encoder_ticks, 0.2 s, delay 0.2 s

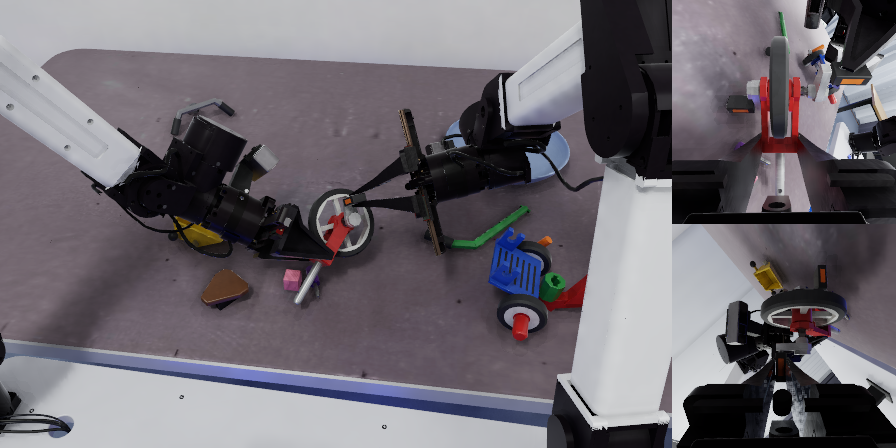R joints 14 107 65 -43 -74 45, 275 -57 123, -23 94 -25, -60 -34 -72, 10. L joints -36 98 38 18 38 -23, 246 -11 51, 10 -85 -52, -54 -48 69, 34. Camera -250 -122 550, 74 13 -66, 17 -99 -1
2209,3267,2784,1554,1201,2559,10,1635,3162,2483,2250,2484,1786,34

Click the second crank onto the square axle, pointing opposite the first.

2212,3278,2786,1575,1202,2574,0,1635,3162,2483,2250,2484,1786,20
